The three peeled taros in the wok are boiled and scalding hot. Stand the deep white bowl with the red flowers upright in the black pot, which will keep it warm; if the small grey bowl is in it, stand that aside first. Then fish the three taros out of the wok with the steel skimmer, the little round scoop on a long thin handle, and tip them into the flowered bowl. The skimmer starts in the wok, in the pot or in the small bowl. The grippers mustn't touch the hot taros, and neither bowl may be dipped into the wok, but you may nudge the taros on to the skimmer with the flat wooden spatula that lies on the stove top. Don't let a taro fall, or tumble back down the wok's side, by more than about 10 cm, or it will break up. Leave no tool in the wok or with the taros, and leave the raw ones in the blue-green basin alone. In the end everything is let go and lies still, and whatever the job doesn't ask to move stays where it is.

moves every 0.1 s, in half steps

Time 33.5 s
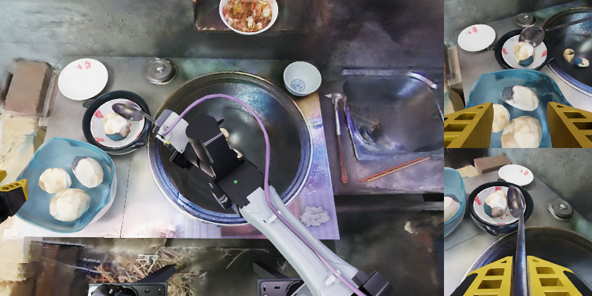C570 R473643308435551556557485580008 L397629279529557577594498465043

R496494502
R496494502
R496494502
R496494500
R496492502
R496480502
R497466503
R500434506
R504402509
R523386503491510515493
R546380500482520529493
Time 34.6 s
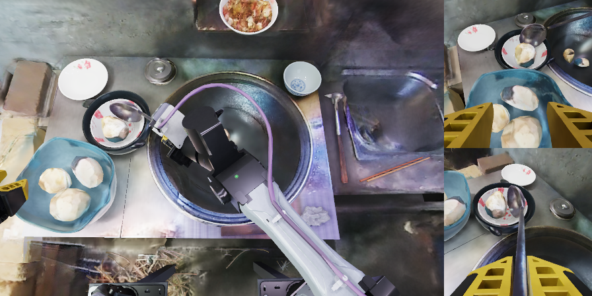C570 R473638308435555553557490581008 L397629279529557577594498465043

R579394493463542552493
R605396482449560569493
R614394472441580577493
R614396476437592576493
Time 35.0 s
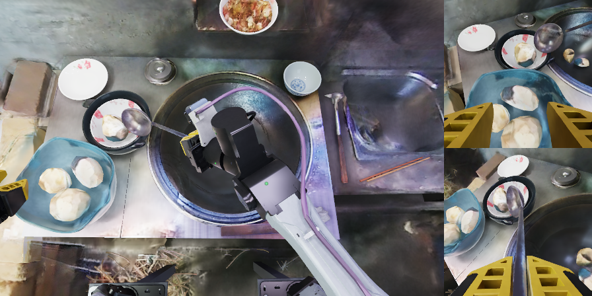C570 R484636302434558549571526565008 L397629279529557577594498465043

R609402491436604570493
R612412503435612566493
R627422514440614553493
R640424519446610542493
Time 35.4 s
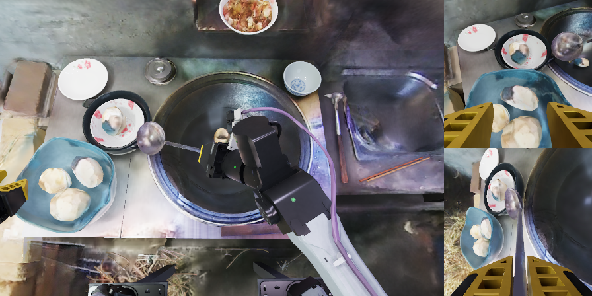C570 R496636293441568543576565502008 L397629279529557577594498465043

R664424529464592522493
R680428531479572507493
R688442525488550492493
R687462517490532482493
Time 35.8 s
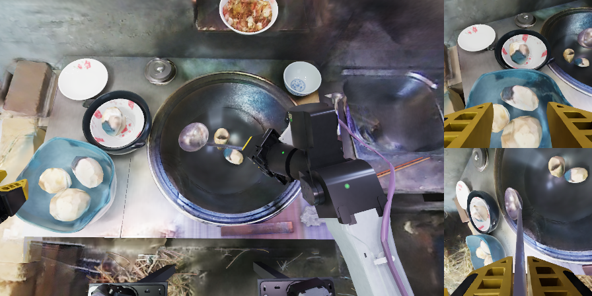C570 R518634294451577542567564461008 L397629279529557577594498465043

R683480512489518474493
R681498513485508469493
R676508511483502466493
R672510506485496463493
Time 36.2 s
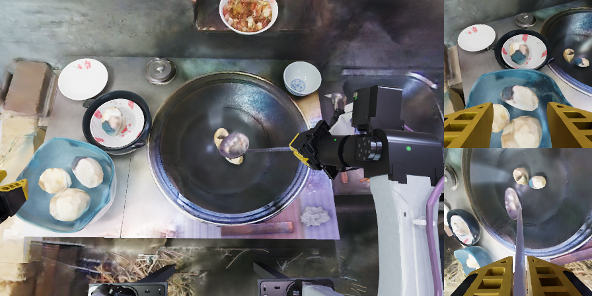C570 R547637296459586530565550443008 L397629279529557577594498465043

R635518517489484459493
R603526528491472458493
R563538547497462456493
R539544557500456454493
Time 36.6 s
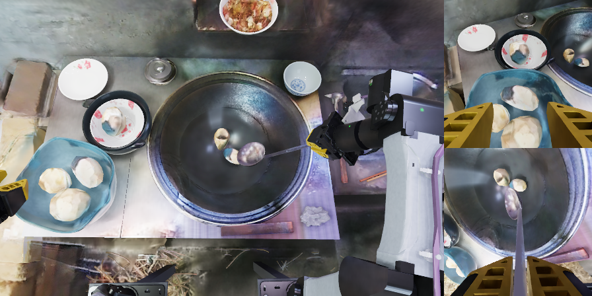C570 R556645302462591516575541448008 L397629279529557577594498465043

R532532551506462456493
R533516543509468459493
R546494526513482464493
R554484516514492466493
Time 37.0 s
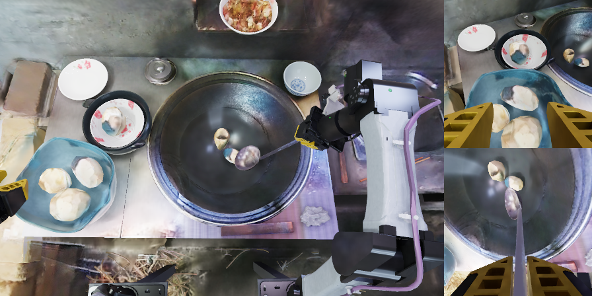C570 R553651307465593509585536461008 L397629279529557577594498465043

R557480511513498469493
R555480512512500471493
R552478511512502471493
R552480511512502471493
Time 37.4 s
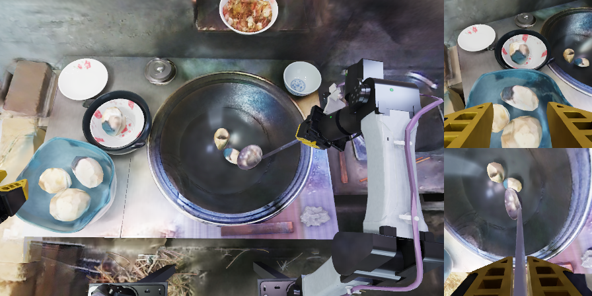C570 R554651308466594510586535463008 L397629279529557577594498465043

R549486508509502475493
R541492505506502478493
R534494503504502483493
R529496501503504486493
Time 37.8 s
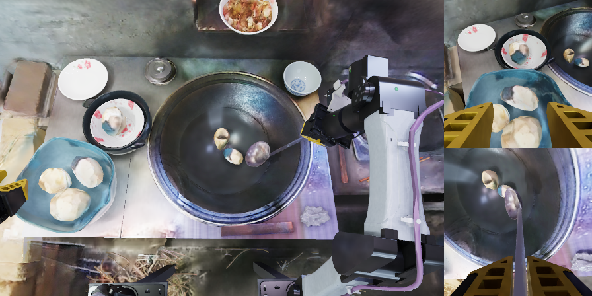C570 R558649309474596513589529464008 L397629279529557577594498465043

R519496499502502490493
R510498498502502495493
R504496498
hold
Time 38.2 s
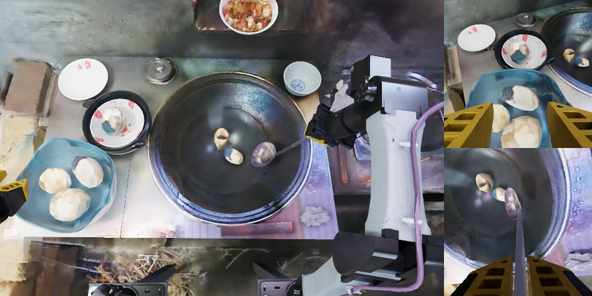C570 R560649309477596513589526464008 L397629279529557577594498465043

R498496501
R497496499
R497496499
R497496499
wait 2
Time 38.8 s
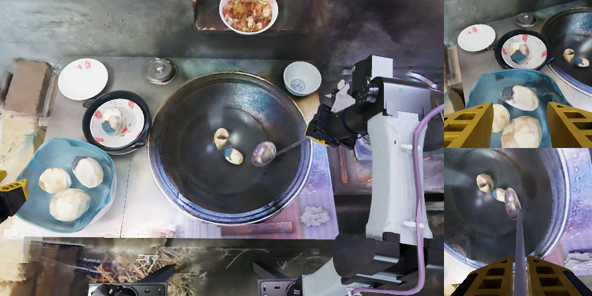C570 R560649308477596514589526464008 L397629279529557577594498465043

R498504501
hold
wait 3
R489508509498500496493
R478518514496500491493
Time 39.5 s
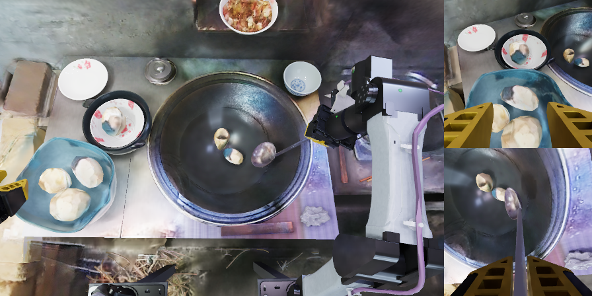C570 R559649308477597513589526464008 L397629279529557577594498465043

R464530524493500483493
R452542531491500478493
R450554536489502474493
R455564543488506470493
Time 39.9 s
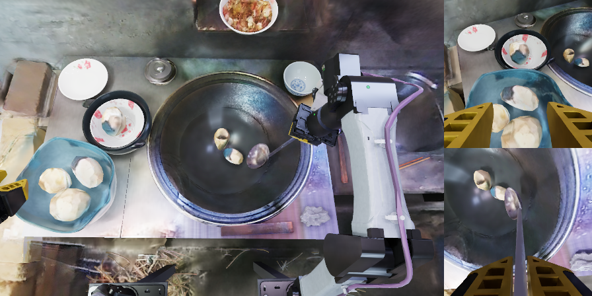C570 R550652310485598510592518466008 L397629279529557577594498465043

R465566545490508472493
R469562545494508474493
R474564541496508480493
R475566539498508486493
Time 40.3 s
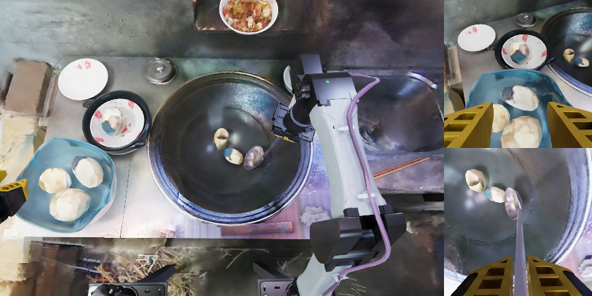C570 R544659314492600506593509465008 L397629279529557577594498465043

R473570535500506489493
R472578531499506492493
R470586526496504495493
R470586526497504497493
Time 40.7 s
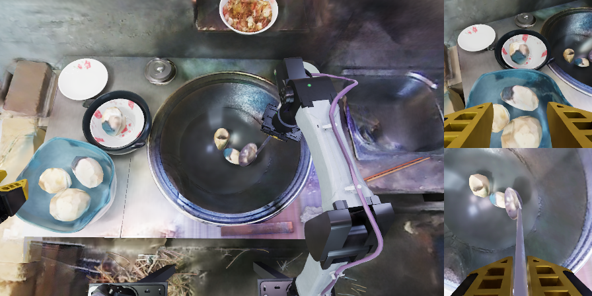C570 R539665317493599509593509464008 L397629279529557577594498465043

R471582525498504501493
R470578526500502504493
R461580525499502509493
R449584528498500512493
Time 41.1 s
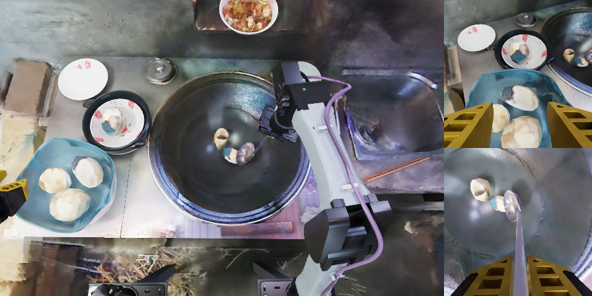C570 R538669319493599512592511463008 L397629279529557577594498465043

R436584529498500516493
R500500500500500500493
R500500500
R500502496
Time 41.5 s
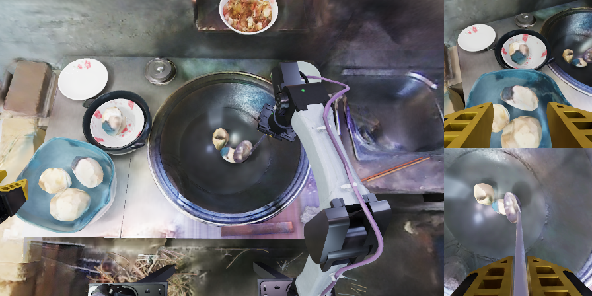C570 R537669320492599514592513462008 L397629279529557577594498465043

R496502495
hold
hold
hold
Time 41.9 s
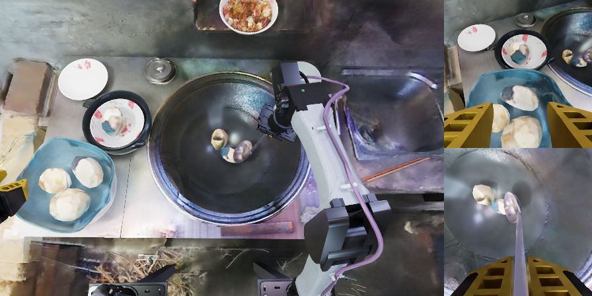C570 R537669320492599514592513462008 L397629279529557577594498465043

R505492496498498501493
R509484496
R516462487498504505493
R519440479499510509493
R507426456502530510493
R491418432504548509493
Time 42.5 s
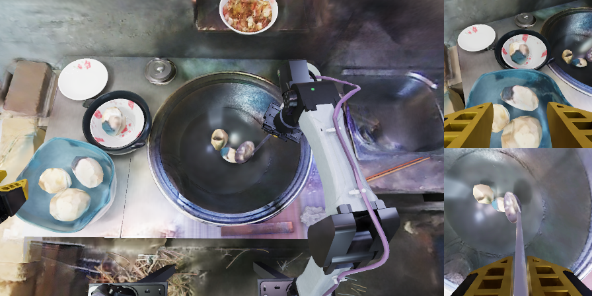C570 R540663317490598515588515456008 L397629279529557577594498465043

R467424405503568507493
R454442389498582505493
R443470394489592500493
R445488406485600495493
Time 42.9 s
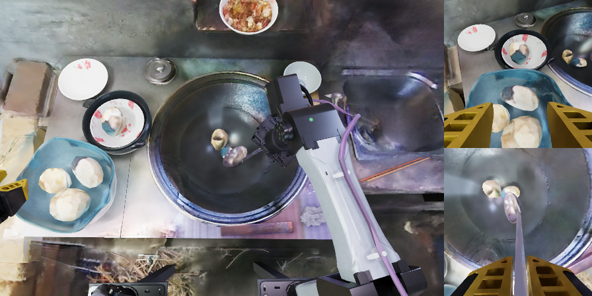C570 R529652301491598519568520429008 L397629279529557577594498465043

R451506423484604492493
R454516432482604488493
R471516447486590486493
R485516459488576486493
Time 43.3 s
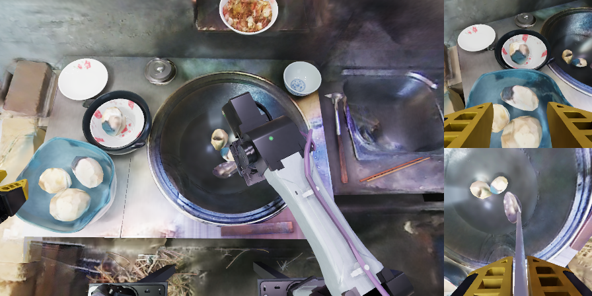C570 R518652290498599514534514407008 L397629279529557577594498465043

R503514481492552486493
R511512495494534485493
R514512503495520487493
R512512504495512487493
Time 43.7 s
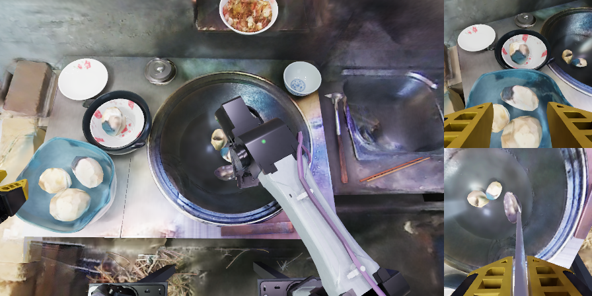C570 R518652289501599513518513402008 L397629279529557577594498465043

R512512502495506487493
R512512502495504487493
R509510501495502489493
R506506500497502493493
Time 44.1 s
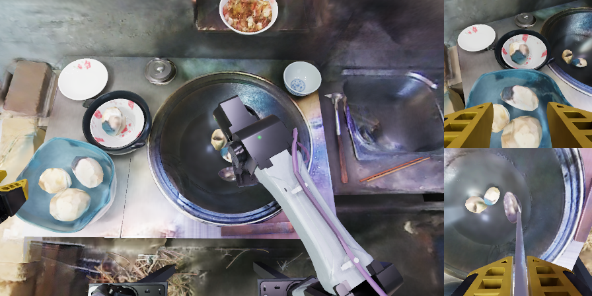C570 R519654289505599511516510402008 L397629279529557577594498465043

hold
hold
hold
hold
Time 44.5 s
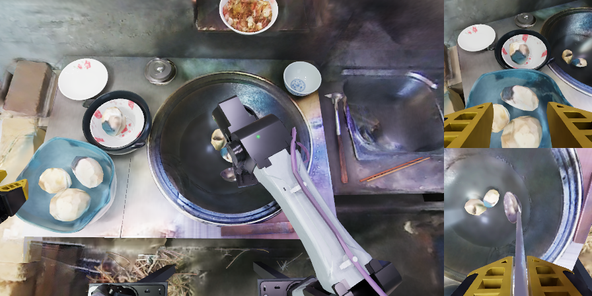C570 R519654289506599510515509402008 L397629279529557577594498465043

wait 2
R499514503500502500493
R499528507497504499493
R500550511496508500493
R500570515493510499493
R498578522496512500493
